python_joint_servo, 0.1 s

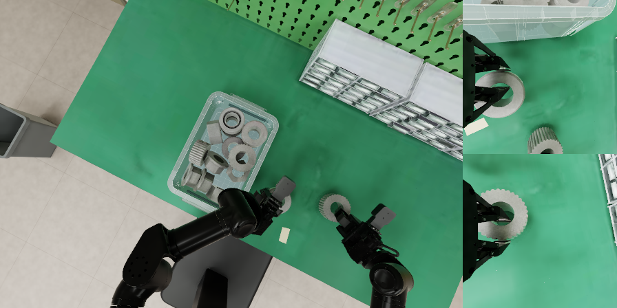R joints -51 -23 44 -47 -87 54 -40, 605 -248 67, 34 0 -94, -19 -98 -7, 39. L joints -55 19 -67 -64 105 50 46, 549 39 88, 33 -16 -93, -20 -97 9, 34. Camera 567 216 967, 7 3 -100, 43 -90 0
right.servo_j([-0.883, -0.403, 0.769, -0.819, -1.518, 0.950, -0.692])
right.gripper.move(0.039)
left.servo_j([-0.966, 0.323, -1.176, -1.118, 1.829, 0.877, 0.810])
left.gripper.move(0.034)

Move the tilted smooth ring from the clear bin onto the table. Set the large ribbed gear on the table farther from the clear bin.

right.servo_j([-0.918, -0.371, 0.801, -0.729, -1.475, 0.933, -0.615])
right.gripper.move(0.000)
left.servo_j([-0.956, 0.295, -1.196, -1.066, 1.798, 0.861, 0.756])
left.gripper.move(0.000)
